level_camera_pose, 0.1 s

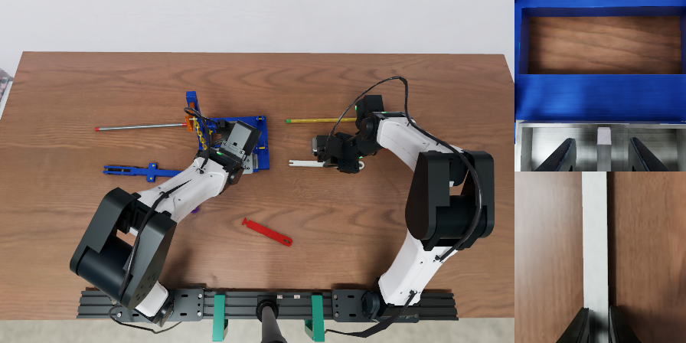R 205 779 308, -43 90 2, 3 0 100, 13. L -58 749 312, -3 87 50, 100 1 5, 34. Camera 796, 1 94 34, 100 -1 0
R551695327457590502503500600013 L485687328497587550600501505034

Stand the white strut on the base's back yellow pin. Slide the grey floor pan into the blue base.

R551695327457590502503499600000 L487674321500586551600496507034
